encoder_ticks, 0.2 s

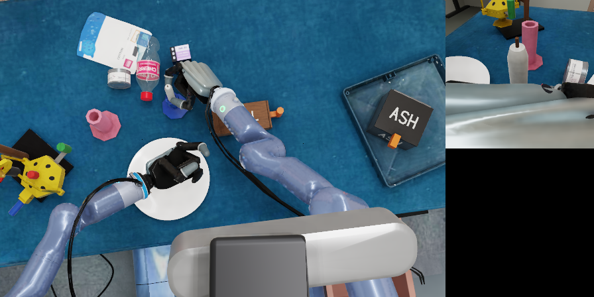R joints 79 -112 18 -33 -31 16 4, 543 109 110, -31 84 -45, 94 33 -2, 16, tips -32 86 128, -30 126 130, -28 83 92, -42 84 79, -72 97 92. L joints -20 -112 -61 -73 -124 37 137, 371 49 183, 5 -74 67, 59 -51 -62, 33, tips 17 80 124, 15 135 127, 15 85 84, 29 85 71, 58 99 87. Camera 239 3 1121, 16 -1 -99, -6 -100 0
2952,768,2258,1669,1699,2228,2097,16,-32,86,128,-30,126,130,-28,83,92,-42,84,79,-72,97,92,1820,779,1349,1219,633,2471,3607,33,17,80,124,15,135,127,15,85,84,29,85,71,58,99,87

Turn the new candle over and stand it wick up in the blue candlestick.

2953,768,2261,1674,1694,2221,2100,0,-32,86,129,-30,126,129,-28,83,92,-42,84,79,-72,97,92,1820,779,1349,1219,633,2471,3607,39,17,80,124,15,135,127,15,85,84,29,85,71,58,99,87
